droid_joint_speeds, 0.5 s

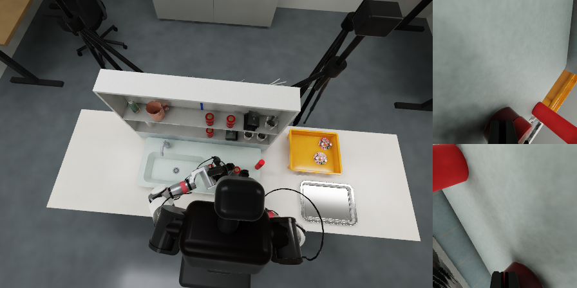R joints -18 -29 51 -119 33 67 90, 309 -105 96, 74 3 -67, -64 36 -68, 0. L joints -38 34 -48 -103 29 44 -17, 330 -37 90, 49 -48 -73, 59 -43 68, 0. Camera 66 49 1331, 32 2 -95, 8 -100 1

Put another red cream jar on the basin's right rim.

[0.06, -0.08, -0.02, -0.08, -0.01, -0.03, 0.01, 1.00, 0.00, 0.09, 0.02, -0.02, 0.09, -0.03, 0.03, 1.00]
